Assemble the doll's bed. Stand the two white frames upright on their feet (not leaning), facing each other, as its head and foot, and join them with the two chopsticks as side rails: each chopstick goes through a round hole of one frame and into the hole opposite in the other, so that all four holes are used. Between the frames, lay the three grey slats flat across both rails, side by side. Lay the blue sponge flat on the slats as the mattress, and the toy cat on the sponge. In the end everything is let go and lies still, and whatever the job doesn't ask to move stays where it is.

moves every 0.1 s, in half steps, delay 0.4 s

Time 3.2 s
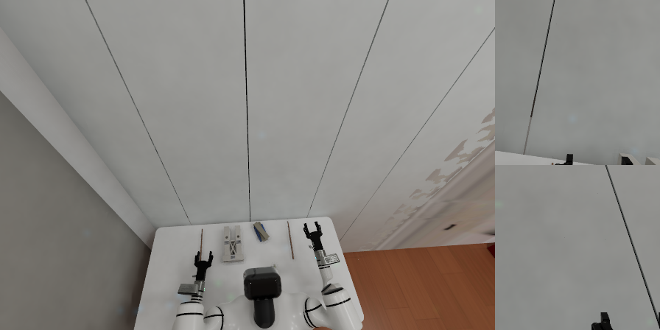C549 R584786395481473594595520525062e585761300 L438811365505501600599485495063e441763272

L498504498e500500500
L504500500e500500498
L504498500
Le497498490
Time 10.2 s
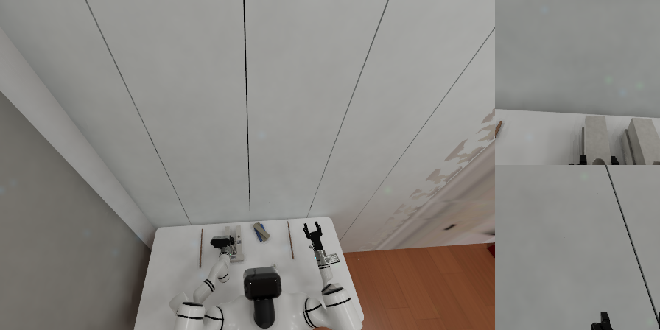C549 R584786395481473594595520525062e585761300 L465825392495568573600500508030e434759289

L519458486486476477490
L521466484484476475490
L530474480484476475490
L532480481484476475490e513488537
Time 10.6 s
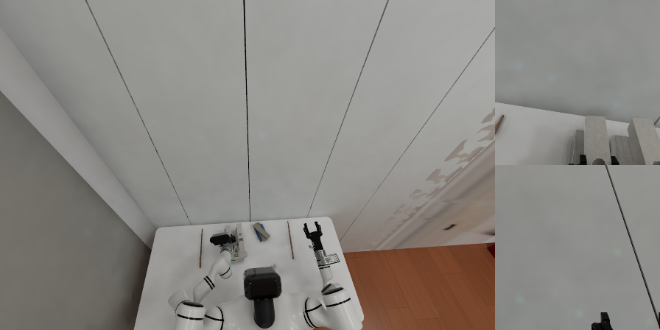C549 R584786395481473594595520525062e585761300 L468816390495573569598490518030e434758292

L534482481484476473490e507484541
L525482486486478477490
L523486484486476477490
L532490481484476475490e508486529
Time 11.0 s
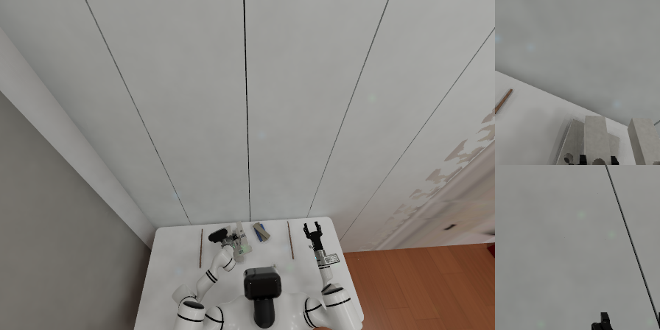C549 R584786395481473594595520525062e585761300 L473810386498581559589475538030e437757297

L532490481484478473490e499482532
L523488486486478477490
L521492484484476477490
L532496481484478475490e502488520
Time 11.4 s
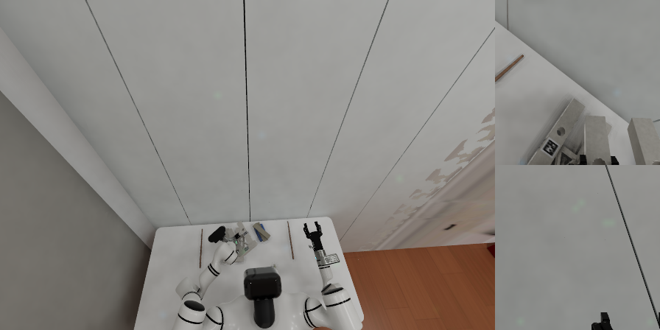C549 R584786395481473594595520525062e585761300 L479807382504587549574464557030e440755303

L530496480484476475490e492486519
L521494484484478477490
L521496484484476477490
L528500480484476475490
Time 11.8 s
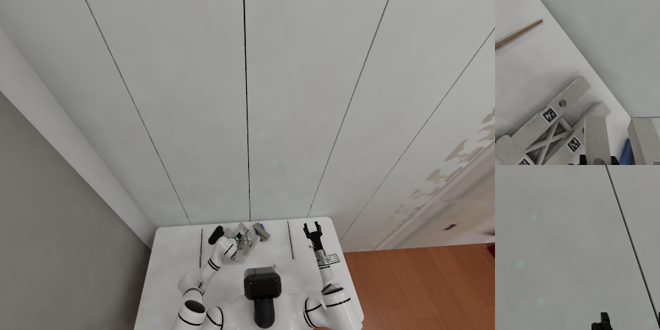C549 R584786395481473594595520525062e585761300 L485806378513590541556459572030e442753307

L532500481484476473490e488494505
L528502480484476475490e480492504
L519500486484478477490
L521502486484476475490
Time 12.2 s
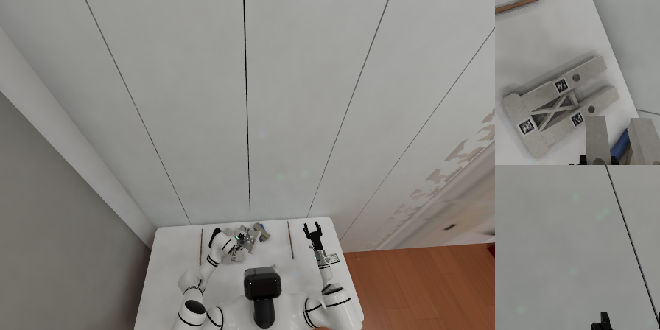C549 R584786395481473594595520525062e585761300 L490805375523591534535460585030e442752309

L526506480484474475490
L530508478484474475490e483504487
L530508480484476473490e473500488
L519510486484476475490
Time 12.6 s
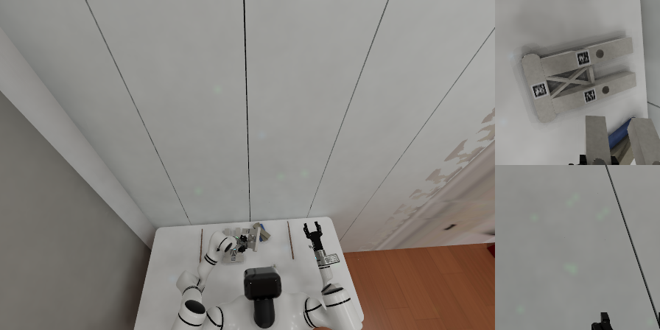C549 R584786395481473594595520525062e585761300 L495805371534590528512466593030e440752308

L517516485484474475490
L528520480484476473490
L528526478482474472490e483512468
L524534482484476477490e476506472
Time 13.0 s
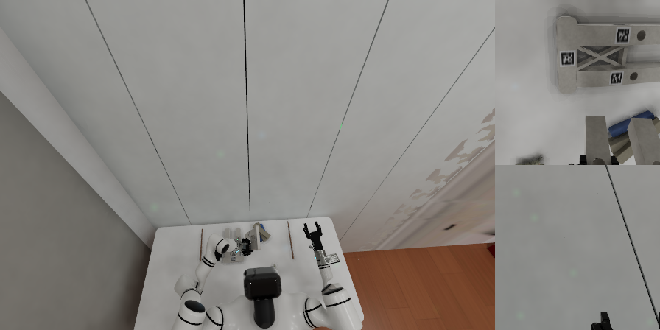C549 R584786395481473594595520525062e585761300 L501806368546585526489477597030e439754304

L511534491489482483490
L506530495491486487490
L511524493493492489490e485500489
L508520495497494494490e476494498
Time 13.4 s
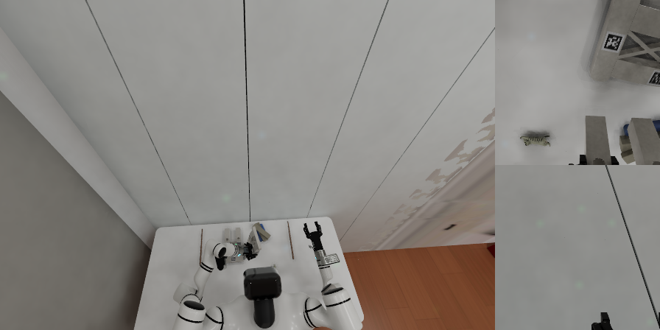C549 R584786395481473594595520525062e585761300 L507811363557579525470491595030e438757298

L498518500498494496490
L496516502
L498514498498496498490
L502508498e481490506
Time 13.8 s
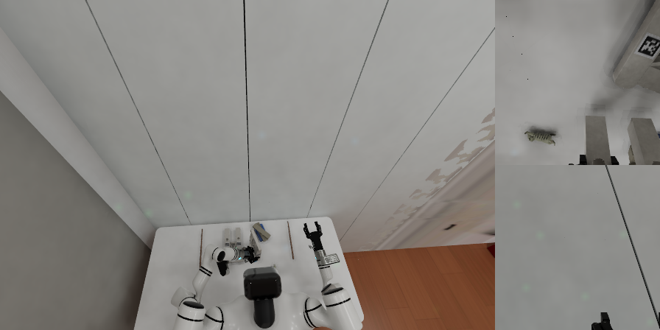C549 R584786395481473594595520525062e585761300 L509817362560576525464498593030e437758295

L502510500e477488512
L493510507
L494508505
L498504500
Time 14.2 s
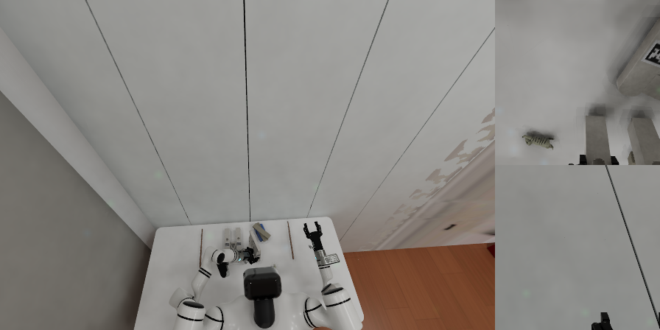C549 R584786395481473594595520525062e585761300 L510819361561575526461500592030e435757294

hold
Le492494505
Le492494505
L496500504
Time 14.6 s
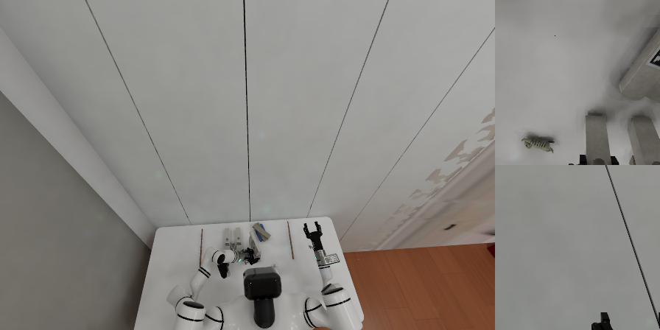C549 R584786395481473594595520525062e585761300 L509821362561575526461499592030e432756295

hold
hold
hold
hold
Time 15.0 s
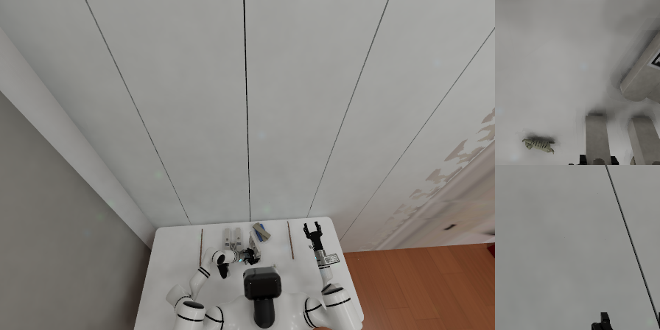C549 R584786395481473594595520525062e585761300 L509821362561575526461500592030e432756296

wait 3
L500502500
hold
L502502500
Le489492509
Le489492509
L496500504500500500517
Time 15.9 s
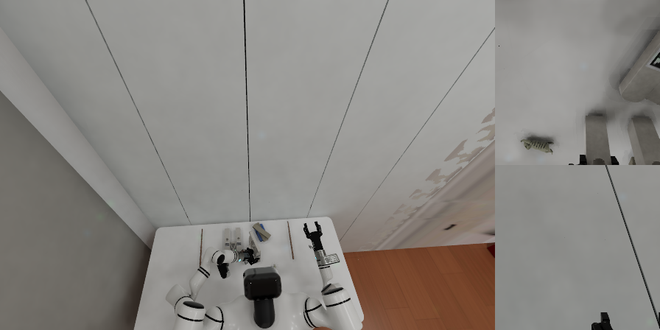C549 R584786395481473594595520525062e585761300 L509821362561575526461500592030e431756296

L498502502500500500517
L500502498500500500514
hold
hold
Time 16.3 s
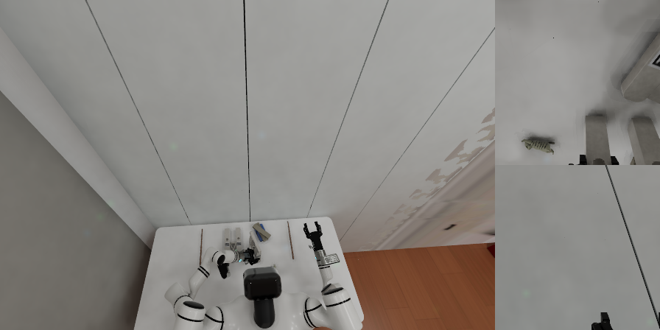C549 R584786395481473594595520525062e585761300 L509821362561575526461500592031e430755297

hold
hold
L487492493
L473484488
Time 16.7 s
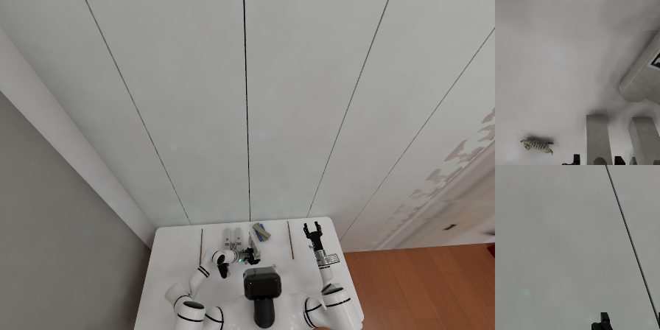C549 R584786395481473594595520525062e585761300 L509821362561575526461499592046e430755296

L453480484500504504500
L443476483503508506500
L439478485507514513500
L439484487509518517500
L448488494512524521507
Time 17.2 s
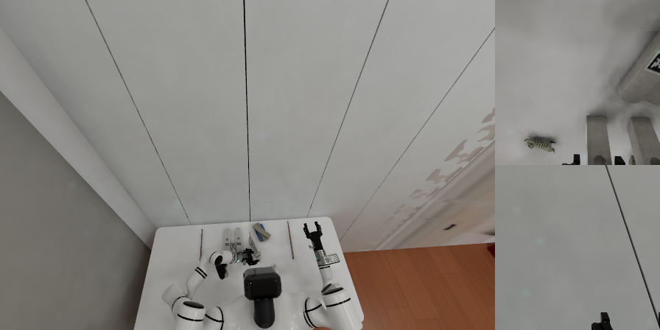C549 R584786395481473594595520525062e585761300 L505818360561575525462499593046e426753295

L454490498514526523507
L464494499514528523500
L466498501514528523500
L472500504514528523500
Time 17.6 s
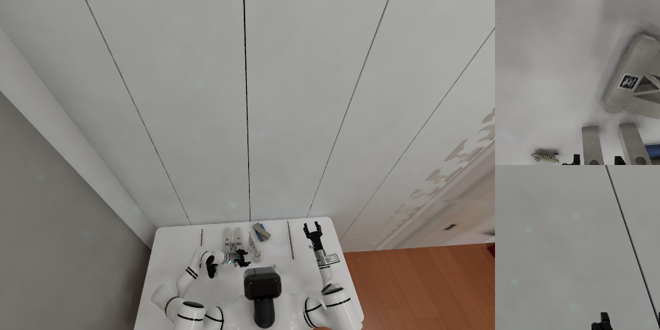C549 R584786395481473594595520525062e585761300 L494815357556580523476490596048e418748295

L471500506514528523500
L475500506514528521500
L477502506514528521500
L479502506514528523500
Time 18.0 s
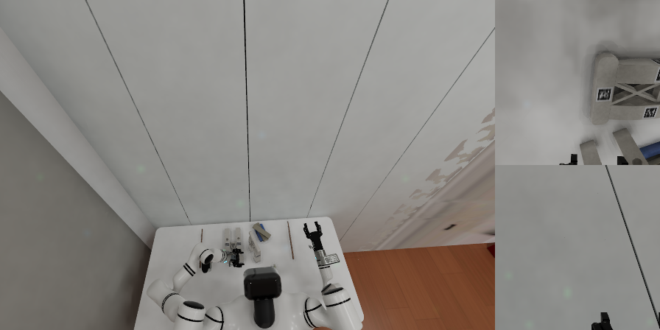C549 R584786395481473594595520525062e585761300 L487814356547586520498478598052e415744299

L479502508514528523500
L481502508514528523500
L481504508514526523500
L483502511514528521500
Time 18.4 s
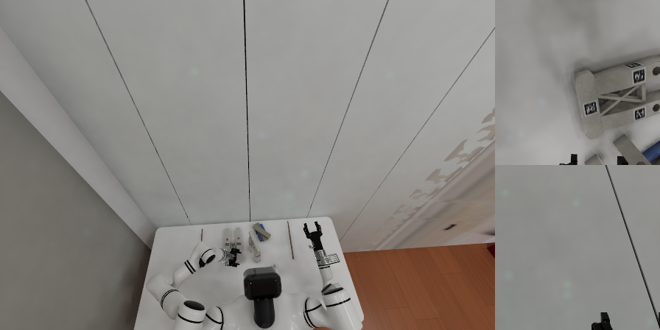C549 R584786395481473594595520525062e585761300 L483815357537591520522470593052e414740303

L481502510514528521500
L481504510514528521500
L483504509514528523500
L485502511516528523500
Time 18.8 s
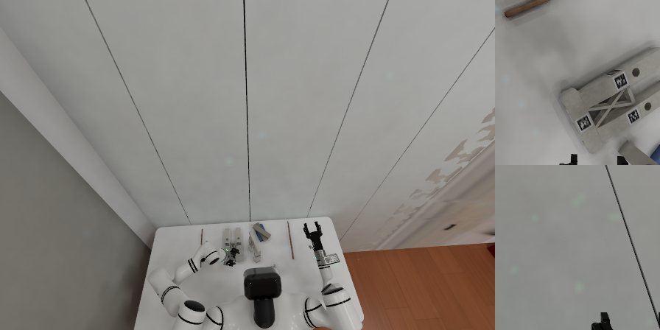C549 R584786395481473594595520525062e585761300 L479816358527594522545467583052e415738307

L487502511516528521500
L487504509514528521500
L487504509514528521500
L487504511514528521500
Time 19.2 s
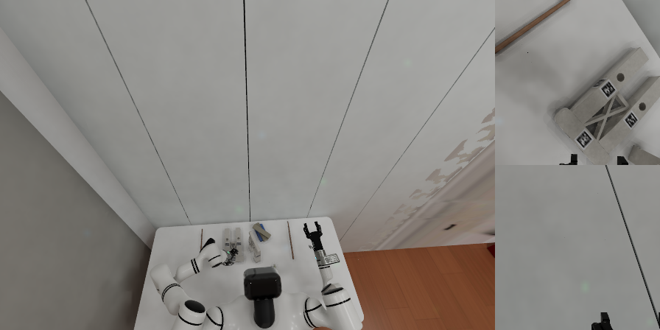C549 R584786395481473594595520525062e585761300 L475817359516595528566469568052e415736309

L487504509514528521500
L489502509514528521500
L491502509514528521500
L491502511514528521500
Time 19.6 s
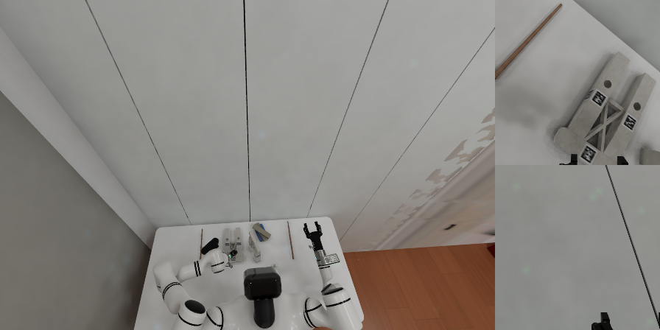C549 R584786395481473594595520525062e585761300 L472819361508593535583475550052e416735311

L491504509512526519500
L495500508509516513500
L498500506509516511500
L493502507511522515500
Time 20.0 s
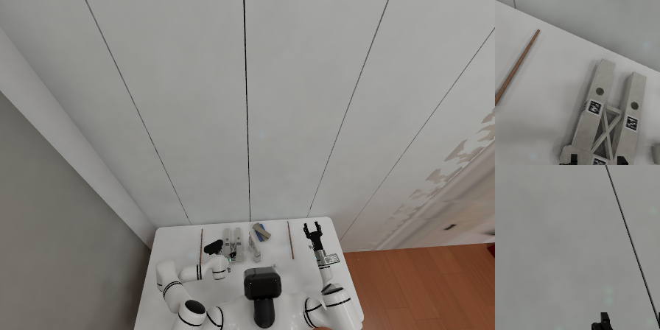C549 R584786395481473594595520525062e585761300 L469820362501590543594485530052e417735312

L494502505507516513500
L494502505507512511500e501514488
L493502507509514513500e500518482
L496504500503508506500
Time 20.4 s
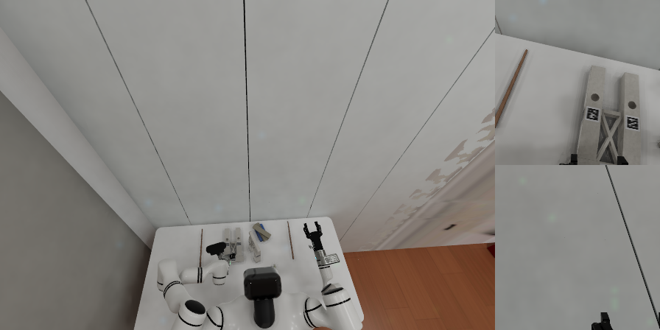C549 R584786395481473594595520525062e585761300 L467820363498587549599493516052e417735312

hold
hold
hold
hold
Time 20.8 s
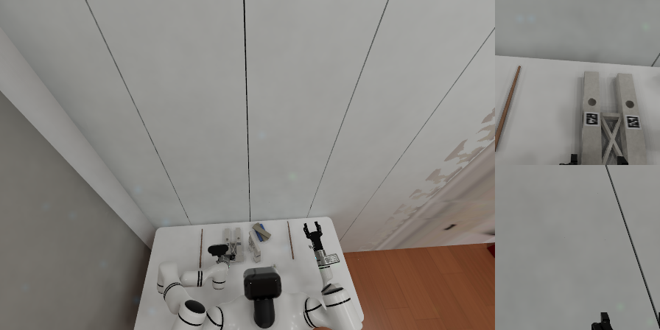C549 R584786395481473594595520525062e585761300 L466821364496585553600500508052e417737311

L498504518506500501500
L497508534510500501500
L498514546514500501500
L499516556516500501500e514532479
L501518560518502502500e516538473
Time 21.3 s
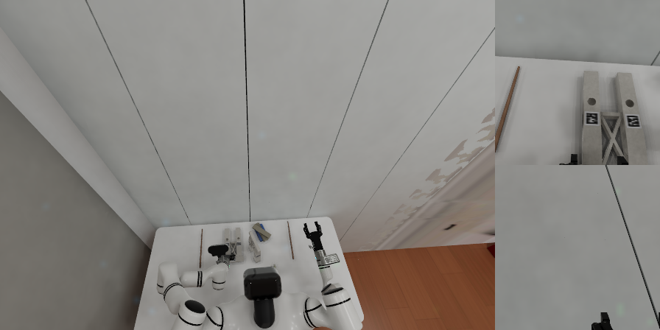C549 R584786395481473594595520525062e585761300 L465821366496584554600500507052e418738310

L501520560518500500500
L503522556516500499500
L504518549514502499500
L507512531510502499500
